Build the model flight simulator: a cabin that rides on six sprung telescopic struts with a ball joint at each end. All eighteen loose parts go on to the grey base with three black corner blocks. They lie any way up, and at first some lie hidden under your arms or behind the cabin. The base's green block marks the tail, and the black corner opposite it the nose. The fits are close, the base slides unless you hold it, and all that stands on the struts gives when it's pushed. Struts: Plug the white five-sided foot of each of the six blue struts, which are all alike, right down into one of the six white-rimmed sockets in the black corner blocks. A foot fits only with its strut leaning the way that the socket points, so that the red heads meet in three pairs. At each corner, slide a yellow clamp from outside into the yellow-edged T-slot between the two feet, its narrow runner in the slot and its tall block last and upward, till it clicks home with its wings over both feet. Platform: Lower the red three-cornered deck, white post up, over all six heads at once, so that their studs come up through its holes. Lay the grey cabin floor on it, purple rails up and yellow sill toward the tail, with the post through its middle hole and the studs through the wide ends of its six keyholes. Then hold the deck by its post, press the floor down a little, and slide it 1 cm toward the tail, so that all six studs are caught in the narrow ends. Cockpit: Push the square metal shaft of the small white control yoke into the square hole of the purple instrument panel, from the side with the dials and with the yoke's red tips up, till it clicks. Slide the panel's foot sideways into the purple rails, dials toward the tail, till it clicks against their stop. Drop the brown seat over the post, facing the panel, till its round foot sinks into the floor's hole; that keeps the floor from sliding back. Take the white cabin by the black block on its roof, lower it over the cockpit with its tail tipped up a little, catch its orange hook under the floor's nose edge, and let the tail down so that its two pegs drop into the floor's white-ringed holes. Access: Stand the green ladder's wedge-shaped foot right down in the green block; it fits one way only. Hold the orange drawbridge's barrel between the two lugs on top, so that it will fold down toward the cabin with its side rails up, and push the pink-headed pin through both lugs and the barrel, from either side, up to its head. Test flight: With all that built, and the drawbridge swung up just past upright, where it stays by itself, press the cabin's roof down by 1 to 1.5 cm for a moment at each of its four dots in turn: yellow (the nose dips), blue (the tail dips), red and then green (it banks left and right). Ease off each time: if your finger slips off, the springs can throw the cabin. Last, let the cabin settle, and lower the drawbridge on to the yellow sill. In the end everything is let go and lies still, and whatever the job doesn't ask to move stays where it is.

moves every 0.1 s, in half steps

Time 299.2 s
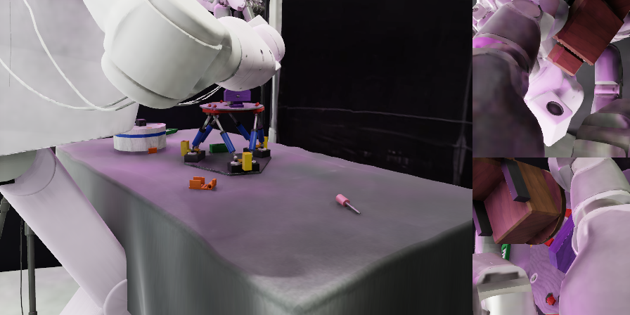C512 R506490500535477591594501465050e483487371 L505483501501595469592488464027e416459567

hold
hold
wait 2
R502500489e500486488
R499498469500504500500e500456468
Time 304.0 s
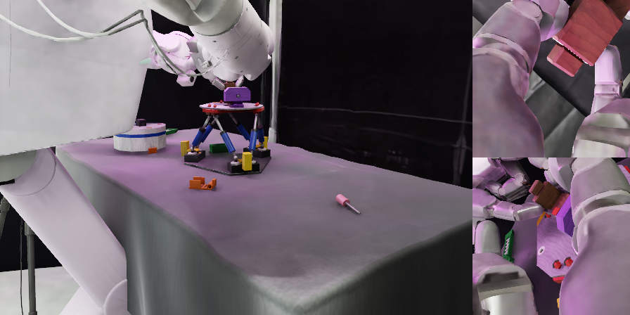C512 R501488489535478591593502464050e486465361 L499509532529570434592498540027e382475571

L500506500
L500506500
L500508500
L500508500
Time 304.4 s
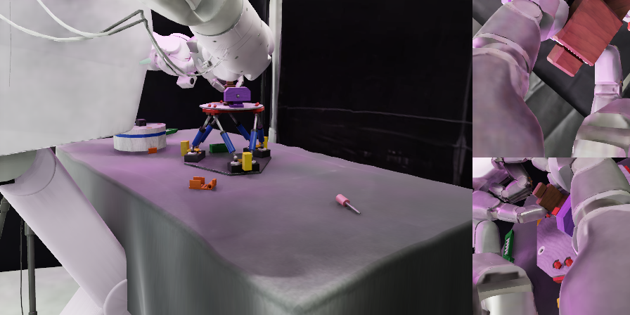C512 R501488489535478591593502464050e486465361 L499510532529570434592499540027e382475571

L500508500
L500508500
L500506500
hold
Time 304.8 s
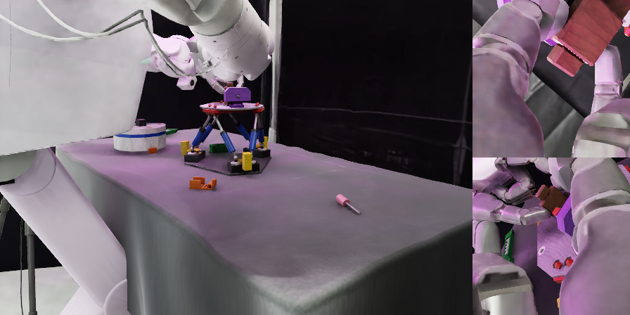C512 R501488489535478591593502464050e486465361 L499511532530569434592498540027e383476571

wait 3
L500502500500500500514
L500500500500500500509
L499500502500500500512
L499500502500500500507
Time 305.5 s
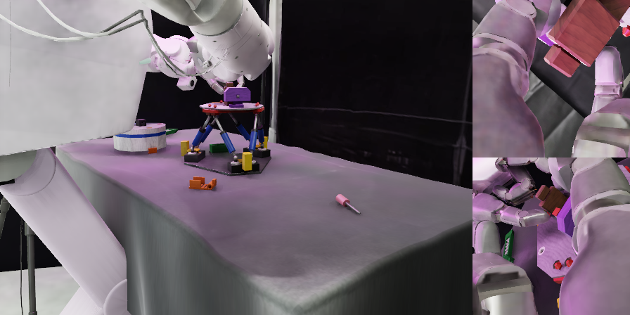C512 R501488489535478591593502464050e486465361 L499511532530570434592498540035e382476571

L499498502
L498496503
L499496502
hold
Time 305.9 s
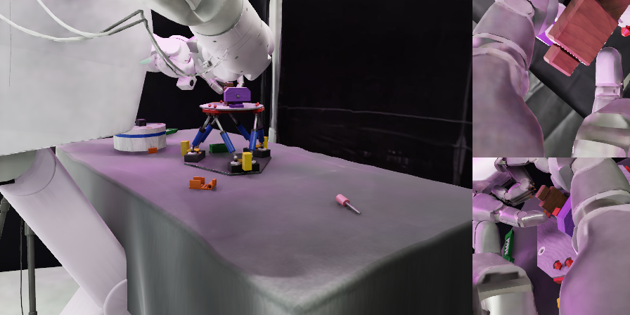C512 R501488489535478591593502464050e486465361 L499511532529570435592498540036e382476571

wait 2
Le498502499
L501494498499502495500e496510495
L501490498498502492500e493520491
L500486500495502488500e489528487
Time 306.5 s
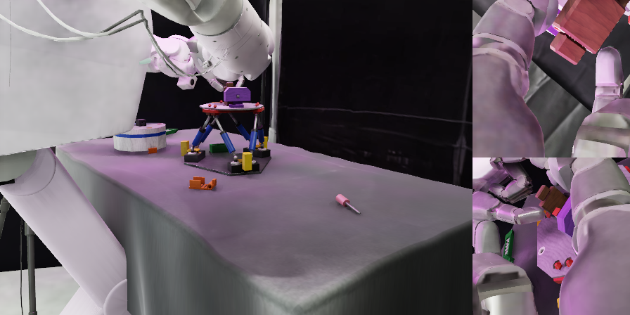C512 R501488489535478591593502464050e486465361 L499509532532567433592494539036e381479569

L498486503495502485500e485534482
L494488510495500485500e480540479
L489490519496500484500e474542473
L483494529496498484500e470544468
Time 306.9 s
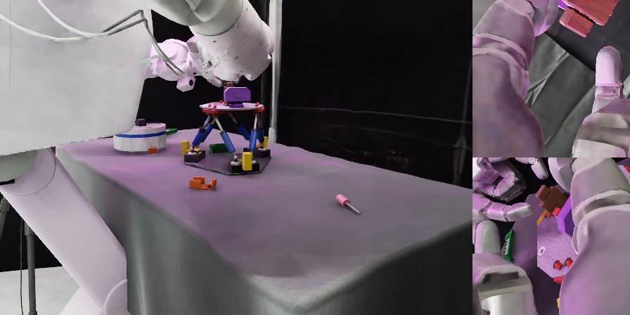C512 R501488489535478591593502464050e486465361 L497506535540560431591484539036e376487564

L476500537496494486500e465544465
L469508544500492488500e461540463
L461516551501490491500e458536461
L453522556500488493500e456530460
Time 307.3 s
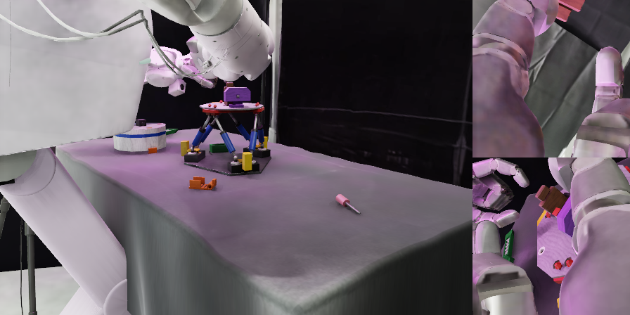C512 R501488489535478591593502464050e486465361 L490507546550556434586476545036e368495556

L450526554503490495500e457526463
L449528551504490498500e460520465
L449528547502490501500e464514467
L454526538503490502500e468510472
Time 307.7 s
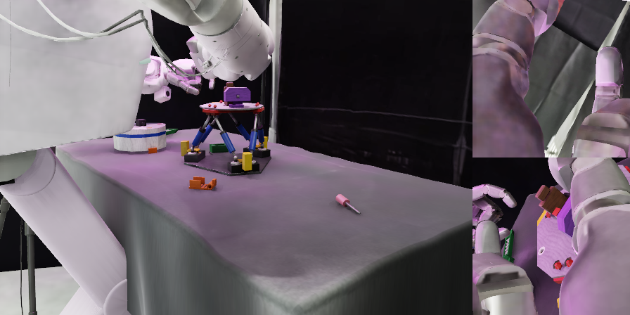C512 R501488489535478591593502464050e486465361 L479513557555557439582473550036e360499549

L465520528503492502500e477506480
L479512516e488504488
L491506507e496502495
hold
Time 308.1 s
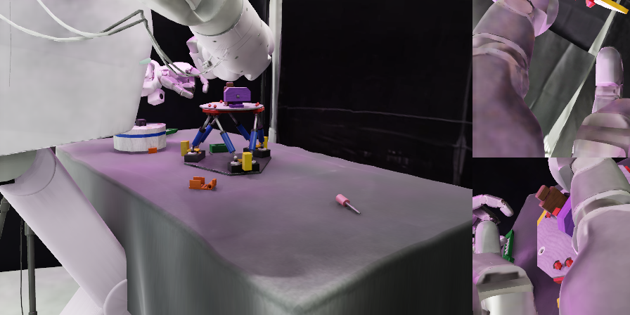C512 R501488489535478591593502464050e486465361 L476515560557558441581473552036e357500547

hold
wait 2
L492506505501498503500e493500496
L468518518501494505500e479500485
L437532532502488513500e457500470
